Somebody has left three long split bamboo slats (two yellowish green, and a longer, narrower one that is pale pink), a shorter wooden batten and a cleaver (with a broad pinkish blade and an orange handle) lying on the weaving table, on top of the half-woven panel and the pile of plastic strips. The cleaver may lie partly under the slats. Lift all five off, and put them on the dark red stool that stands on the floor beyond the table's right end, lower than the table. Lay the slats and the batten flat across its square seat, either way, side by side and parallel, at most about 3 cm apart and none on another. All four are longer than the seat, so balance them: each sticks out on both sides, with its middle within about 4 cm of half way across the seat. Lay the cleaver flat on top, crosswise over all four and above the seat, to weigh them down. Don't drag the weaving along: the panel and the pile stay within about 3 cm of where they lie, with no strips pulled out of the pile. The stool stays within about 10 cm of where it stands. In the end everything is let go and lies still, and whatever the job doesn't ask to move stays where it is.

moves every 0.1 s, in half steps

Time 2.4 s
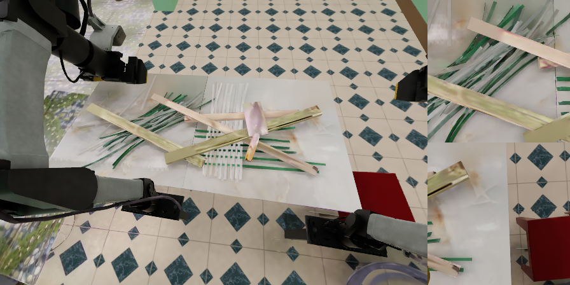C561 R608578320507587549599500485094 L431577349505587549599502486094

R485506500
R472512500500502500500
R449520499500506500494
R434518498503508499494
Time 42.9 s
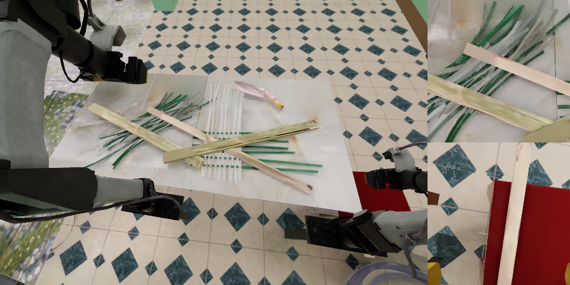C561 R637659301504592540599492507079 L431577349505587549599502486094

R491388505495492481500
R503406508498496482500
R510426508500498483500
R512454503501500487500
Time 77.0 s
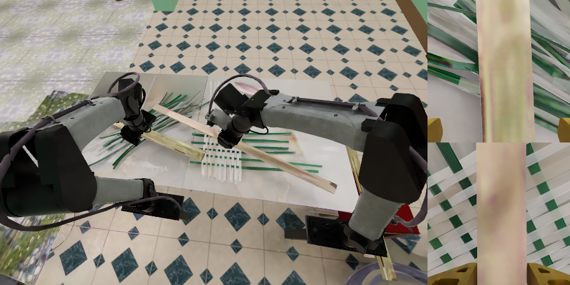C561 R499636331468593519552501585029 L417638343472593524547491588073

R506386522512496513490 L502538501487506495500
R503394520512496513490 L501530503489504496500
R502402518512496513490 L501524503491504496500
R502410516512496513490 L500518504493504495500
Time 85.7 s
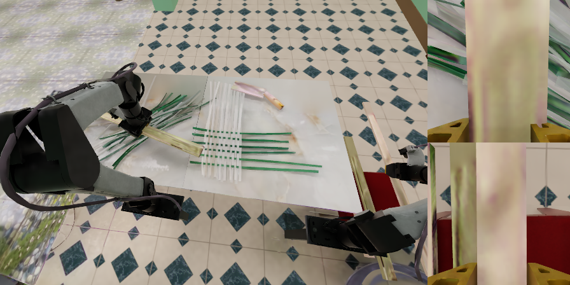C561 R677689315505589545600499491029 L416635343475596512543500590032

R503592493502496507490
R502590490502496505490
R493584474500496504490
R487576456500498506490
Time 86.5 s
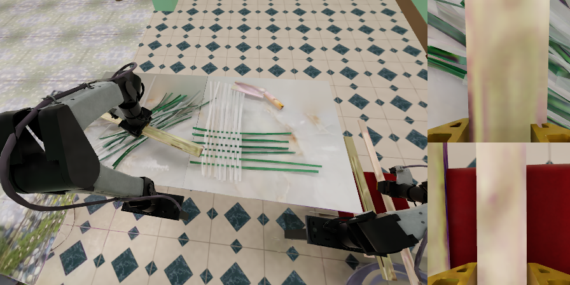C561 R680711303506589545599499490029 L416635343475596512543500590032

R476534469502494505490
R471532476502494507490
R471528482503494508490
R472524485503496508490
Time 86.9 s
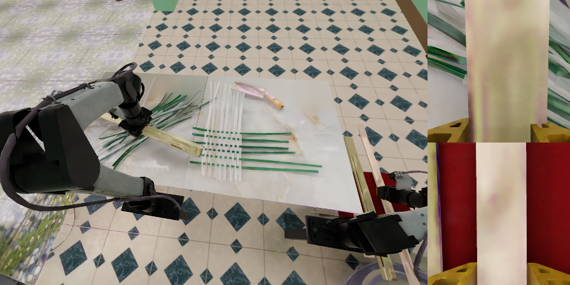C561 R680714299505589545600499491029 L416635343475596512543500590032

R475522488504496506490
R475522488502496505490
R473522487502496507490
R471524486501498509490
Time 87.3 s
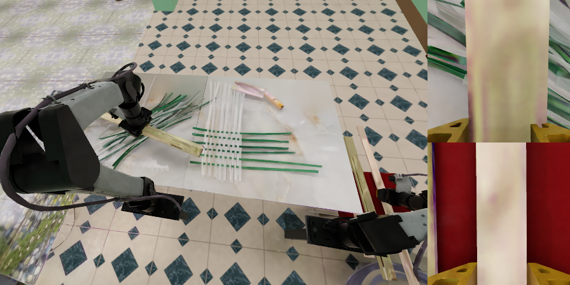C561 R680715297506589545600498492029 L416635343475596512543500590032

R472522489503498510490
R472518493503498508490
R475514499503498508490
R474512500503498508490
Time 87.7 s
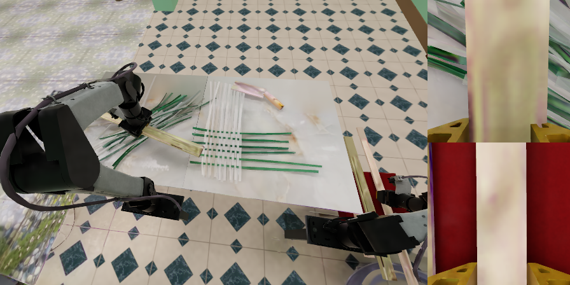C561 R680716295506589545600498492029 L416635343475596512543500590032

R474514500502498507490
R472514500502498507490
R474512500502498507490
R478508500502498507490
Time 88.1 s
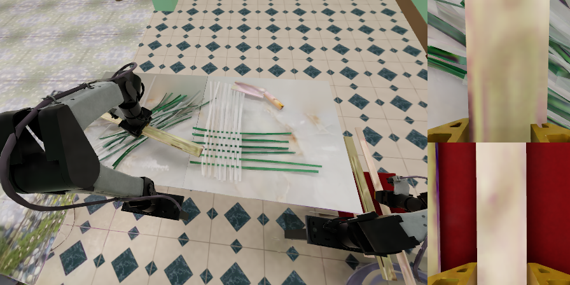C561 R678717296504589546600499492029 L416635343475596512543500590032

R483506500
R486504499
R488504497
R490502498
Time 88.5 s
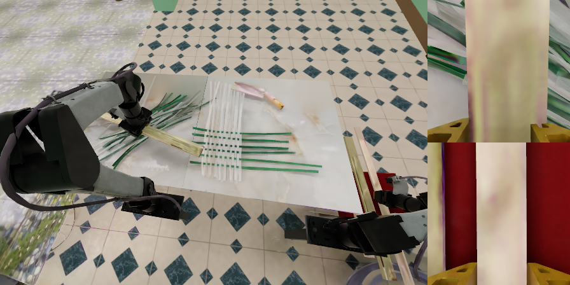C561 R677718296503589546600500493029 L416635343475596512543500590032

R493502497
R494502498
hold
hold
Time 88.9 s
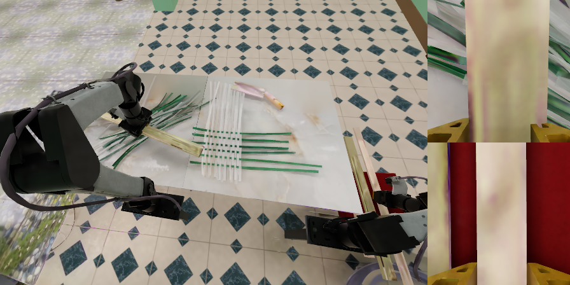C561 R677718296502589546600501493029 L416635343475596512543500590032

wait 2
R500500500500500500514 L511500494
R500500500500500500507 L523500485500502500490
R500500500500500500505 L544500470501504503490
L562504451
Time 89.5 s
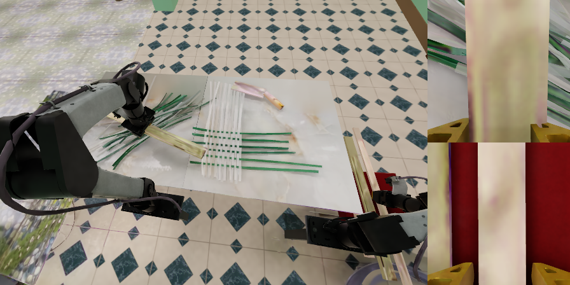C561 R677718296502588547600502493036 L421634342475596516547498588032

L553508452497500503490
R506494500499500497500 L551508451499496504490
R514486501500500496500 L554508450498496506490
R518482503500500494500 L555508447498496506490
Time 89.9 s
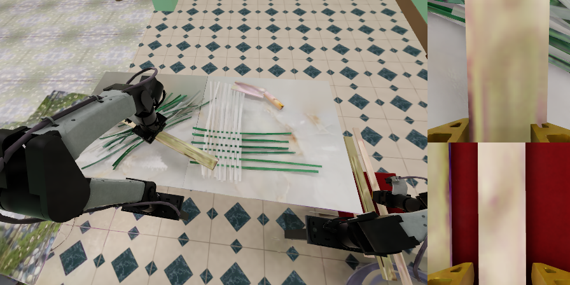C561 R677718296502588547600502493036 L433633335476596517551498586032

R524468505501500492500 L555508447500494506490
R530452505500502489500 L555508447502492507490
R536442508501502487500 L550510449502492507490
R540416507501500487500 L549522453509490499490
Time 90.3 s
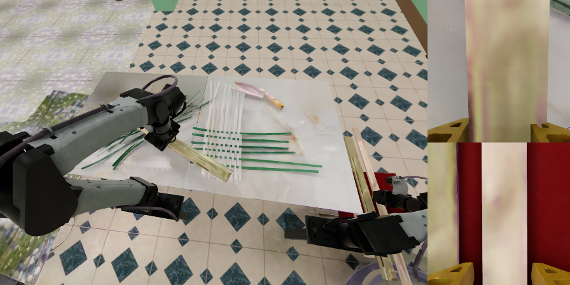C561 R676715296502589546600502493036 L444633328476595519555498584032

R536400508501500487500 L550532451516490493490
R532412506501502487500 L533530459516490493490
R521410506501500487506 L517540474506488500490
R504406506499498491506 L502554484496488511490
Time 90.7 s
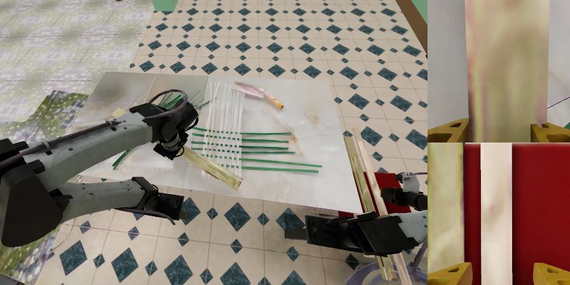C561 R676704296503588547600501493039 L452637323480595525554489584032

R500406506497498490500 L497560486488492515490
R498402510497496486512 L489552485484494518490
R487404510495496485512 L488536487487496516490
R479414511494494487506 L489528489490498515490
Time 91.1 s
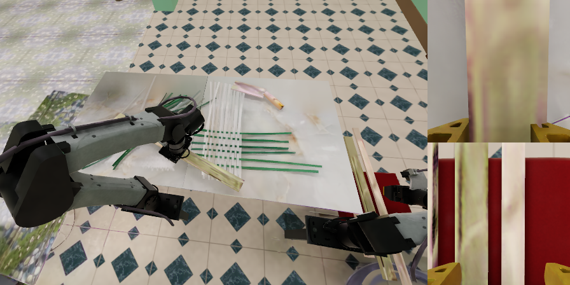C561 R672692295503589546600499494052 L452643322475595519552496585032

R476414512494494487512 L490522492493498512490
R473414509494494487512 L490516494496498509490
R476416508494494487506 L491512494497498507490
R477416510494494487513 L491512494497498507490
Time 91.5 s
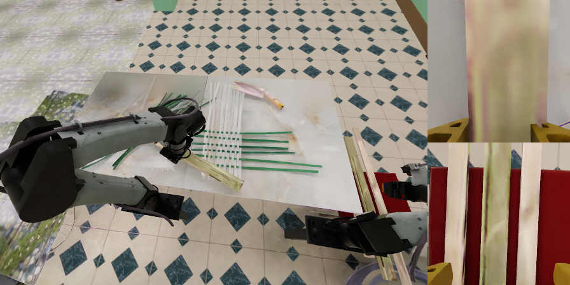C561 R664681296503589545600498498067 L452644321474595518552498585032

R473414509493494486513 L490512494497498507490
R473420509493494486506 L490512494497498507490
R473418509493494484500 L491510494497500507490
R469418507494496487500 L491508494
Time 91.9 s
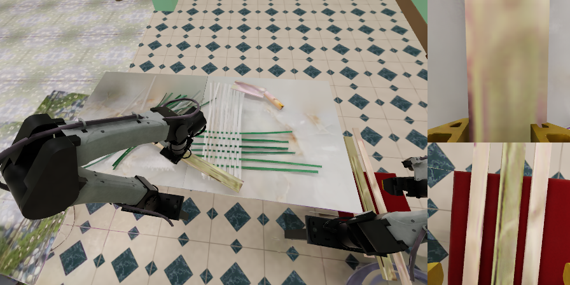C561 R657669297503590543600495503076 L451645321472594518552500586032

R470424505494496487500 L493506495
R471422508494496487500 L497504497
R467422506494498487500
R470426505494498487500
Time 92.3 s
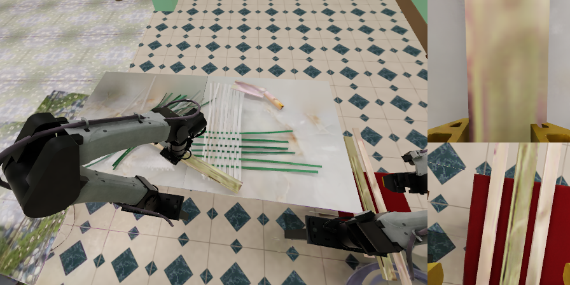C561 R650658298503591541599493508076 L451646321470594517552501586032

R476432506496500488500
R480444503495500490500
R482454502495502491500
R486460503497502492500
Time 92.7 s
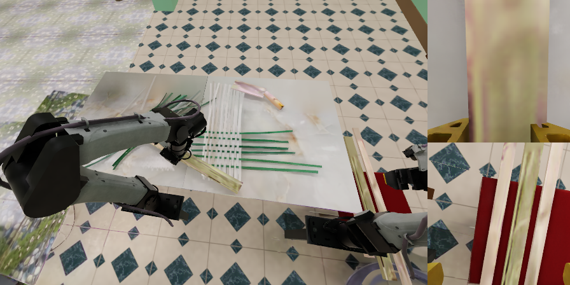C561 R645650298504592540599491510076 L451646321470594517552501586032

R490464503497502492500
R495470502497502492500
R497472501497502490500
R499472502497504490500
